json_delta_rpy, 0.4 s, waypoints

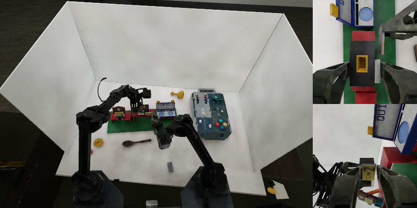R 414 -24 108, 97 24 0, -1 1 -100, 27. L 456 45 125, 0 -35 -94, -100 -1 1, 51. Camera -167 -8 1059, 57 -4 -82, -6 -100 1

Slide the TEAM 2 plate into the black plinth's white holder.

{"right": {"position": {"x": 10.2, "y": 3.9, "z": 3.8}, "rotation": {"roll": -1.2, "pitch": -0.6, "yaw": -1.1}, "grip": 0.00}, "left": {"position": {"x": -0.2, "y": 0.1, "z": -0.2}, "rotation": {"roll": 0.1, "pitch": 0.0, "yaw": 0.0}, "grip": 0.14}}
